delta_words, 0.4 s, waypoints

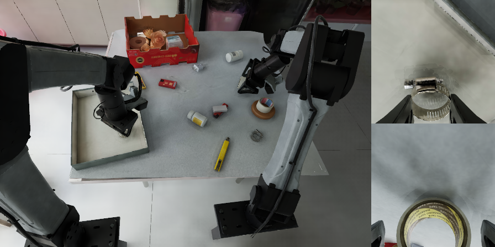R 267 528 580, -36 88 29, -30 18 -93, 85. L -169 524 330, -1 100 -1, 84 0 -55, 34. Camera 556, 5 82 57, 100 -6 0

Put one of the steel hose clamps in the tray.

R left 1 down 2 tipaway 0 close 5 L close 8
